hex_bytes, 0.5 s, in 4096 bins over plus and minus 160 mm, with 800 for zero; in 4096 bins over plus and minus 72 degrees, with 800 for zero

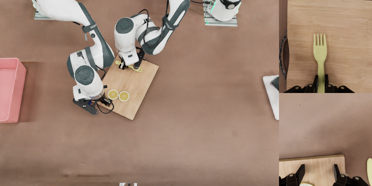R -177 1033 319, 2 100 3, -86 0 51, 62. L -54 1028 523, -1 100 1, -37 0 -93, 16. Camera 1057, 2 94 33, 100 -2 0

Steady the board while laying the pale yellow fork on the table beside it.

7FE7FF8537F98078024A2A1D81664F7F9804973FFF
